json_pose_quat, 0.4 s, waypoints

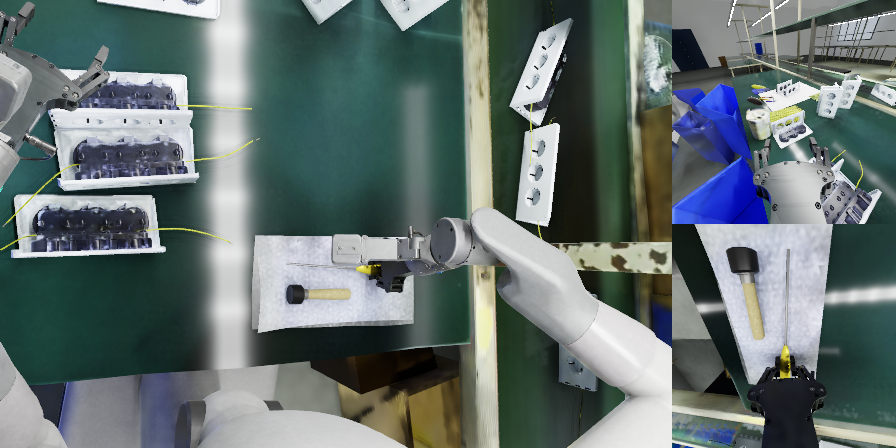R 288 -202 19, -18 -2 -98, 98 11 -18, 18. L 465 311 223, 93 -29 -23, -30 -96 0, 70. Camera 257 251 851, 10 -40 -91, 14 -90 41
{"right": {"position": [0.288, -0.202, 0.019], "rotation": [0.059, -0.662, -0.744, 0.067], "gripper": 0.018}, "left": {"position": [0.465, 0.311, 0.223], "rotation": [0.092, 0.777, -0.118, 0.612], "gripper": 0.070}}

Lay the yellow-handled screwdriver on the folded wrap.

{"right": {"position": [0.290, -0.202, 0.020], "rotation": [0.056, -0.663, -0.744, 0.066], "gripper": 0.029}}
